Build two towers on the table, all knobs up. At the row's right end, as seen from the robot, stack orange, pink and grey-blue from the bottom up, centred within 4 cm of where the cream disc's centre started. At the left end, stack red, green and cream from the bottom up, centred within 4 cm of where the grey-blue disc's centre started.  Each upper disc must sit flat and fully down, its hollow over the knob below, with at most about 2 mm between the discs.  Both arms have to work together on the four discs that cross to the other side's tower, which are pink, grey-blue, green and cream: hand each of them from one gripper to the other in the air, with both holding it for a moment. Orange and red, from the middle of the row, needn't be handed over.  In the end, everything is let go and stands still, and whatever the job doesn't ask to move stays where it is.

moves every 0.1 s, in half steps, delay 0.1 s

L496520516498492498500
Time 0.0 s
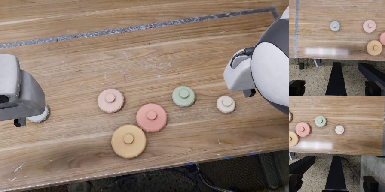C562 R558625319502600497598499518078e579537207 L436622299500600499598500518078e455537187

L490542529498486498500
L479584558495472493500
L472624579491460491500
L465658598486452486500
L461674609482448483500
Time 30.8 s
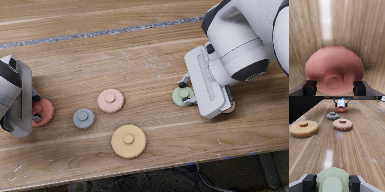C562 R525693355427567487482500598034e559558300 L427693343537593506482501598046e435554274

R500502502500500500491 L503454494
R500482502500500500491 L519438497500500502534
R500460502500500500491 L533428497500500502534
R490438499500500500495 L565434496497500504520
R480418497500502500495 L595444490495500505500
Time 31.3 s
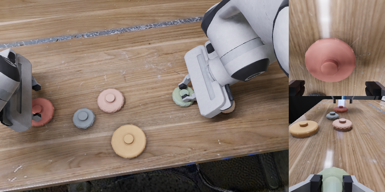C562 R525693355427567487482500598026e559557299 L429688346539592508483499598079e436552272

R455418489502502502495 L631454487495500505500
R436426480502500502506 L653458489495500507500
R404442467 L663460492497498508500
R380456462 L665458495499496508500
R376466463 L661458494499496508500
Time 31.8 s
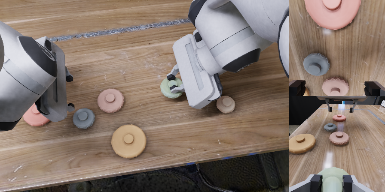C562 R514683356427567486481500598026e557553294 L455681349540592505484501599076e445548269

R381470468500506500500 L654458495501496506500
R412472479500508502500 L636462494501496506500
R439472491502508502500 L618464498501496506500
R472476500501508504500 L585470499501496506500
R491478503503508505500 L559476501501496506500
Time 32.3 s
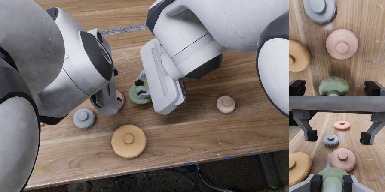C562 R494681351429568484479501598026e550552291 L484676350539592505484501599076e455547267

R501480504501508504500 L529482498501496506500
R504482503501508504500 L509488497501496506500
R502482502501508504500 L497490495501496506500
R502482502501508504500 L495492495501498508500
R504482501503506505500 L495492493501498508500
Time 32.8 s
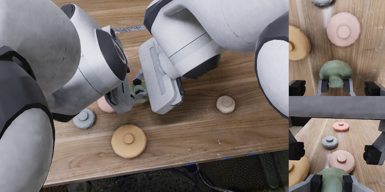C562 R493680351428568485481501598026e550552290 L490674351539592505484501599076e458547267

R504486499 L495492493501498508500
R507490495 L497492493501498506500
R507496491 L497492491
R505500491 L498494490
R503502492 L496496489
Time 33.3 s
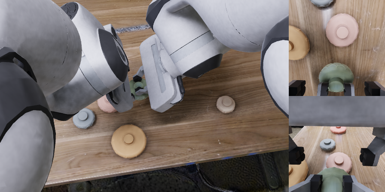C562 R493678352427567488483500599026e551551289 L490674351537593506483500598076e458547267

R501502496 L495498491
L495500495
hold
hold
hold
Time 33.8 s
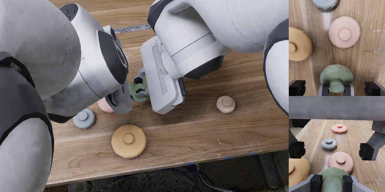C562 R494678351427567487483500598026e551551289 L489673350536593506482500598076e458546265

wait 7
L505518505
L511536506
L517552507
L523566510
L525566512
L526558516
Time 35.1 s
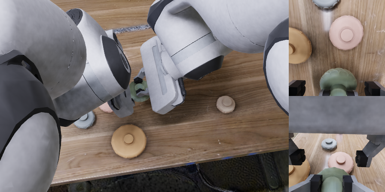C562 R494678351427567487483500598026e551551289 L490677349535594506483500598076e459547267

L522540517
L517526519501500494500
L513518518501498494500
L512512516501498494500
L512512514501498494500
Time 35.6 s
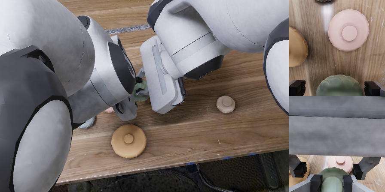C562 R494678351427567488483499598026e551551289 L492682349534594505483501599076e460550271

L512514514501498494500
L510514512
L507512509
L503508507
L499502504
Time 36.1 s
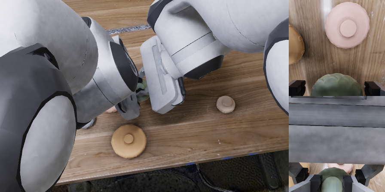C562 R494678351427567488483499598026e551551289 L494683351536593506482501598076e460552273

hold
L496496499
L498496498
L499496496
L501496496
